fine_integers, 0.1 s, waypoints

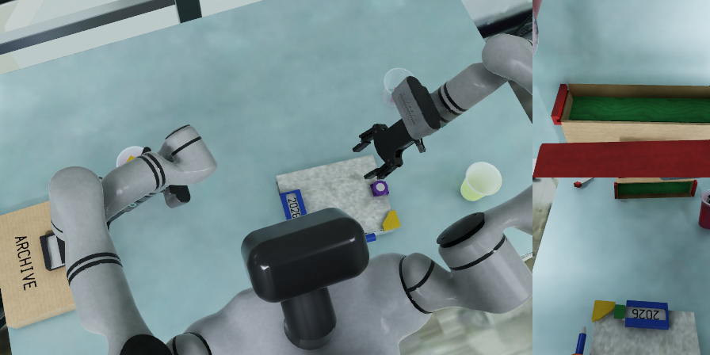R 264 -231 201, 0 59 -80, 100 -1 0, 54. L 336 321 132, 3 75 -66, -100 1 -4, 35. Camera -68 83 1194, 34 -12 -93, -32 -95 0
26415,-23125,20077,-18636,-18483,-6115,5405,33590,32139,13216,-17135,16991,7307,3515

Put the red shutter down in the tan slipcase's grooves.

26440,-23160,20064,-18773,-18419,-6150,5414,33605,31982,11639,-17104,17100,7314,0
